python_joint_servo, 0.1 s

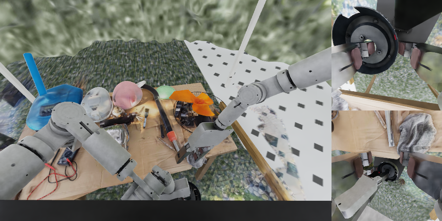R joints 10 72 123 92 -43 25 18, 353 -113 790, -9 33 -94, 22 -91 -34, 100. L joints 13 106 34 -102 -64 57 38, 189 -60 621, -1 -17 -99, -19 97 -17, 62. Torso joints 300. Base. Head 0 50. Camera 62 -2 1522, 64 0 -76, 0 -100 0
right.servo_j([0.178, 1.255, 2.145, 1.614, -0.757, 0.435, 0.313])
right.gripper.move(0.100)
left.servo_j([0.234, 1.848, 0.585, -1.777, -1.109, 0.988, 0.670])
left.gripper.move(0.062)
torso.move(0.300)
base.move(0.000, 0.000, 0.000)
head.move(0.001, 0.872)

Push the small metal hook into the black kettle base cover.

right.servo_j([0.198, 1.254, 2.111, 1.689, -0.789, 0.382, 0.327])
right.gripper.move(0.101)
left.gripper.move(0.061)
head.move(0.002, 0.874)
